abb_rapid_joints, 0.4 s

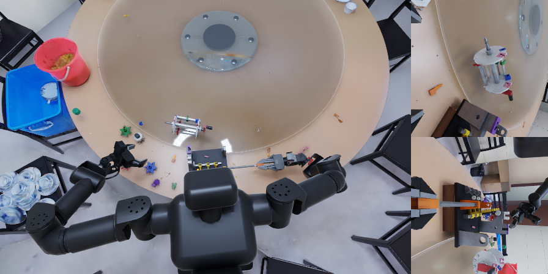R joints -53 -68 130 -69 -66 -74 55, 220 -298 111, -1 97 -25, 100 1 0, 14. L joints -59 101 -96 -116 61 -3 -29, 334 330 175, 43 -66 -61, -78 -62 12, 106. Camera 10 4 1258, 33 -1 -94, -9 -100 -2
T_ROB_R: MoveAbsJ [-53.5,-68.3,129.8,-68.6,-66.5,-74.5,54.9], vmax, fine, tool0;
T_ROB_R: g_MoveTo 14.1;
T_ROB_L: MoveAbsJ [-59.1,101.3,-96.2,-115.8,61.0,-3.0,-28.7], vmax, fine, tool0;
T_ROB_L: g_MoveTo 106.3;

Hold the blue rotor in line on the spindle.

T_ROB_R: g_MoveTo 0.0;
T_ROB_L: MoveAbsJ [-55.6,91.1,-103.9,-96.3,63.1,-23.8,-35.1], vmax, fine, tool0;
T_ROB_L: g_MoveTo 106.4;
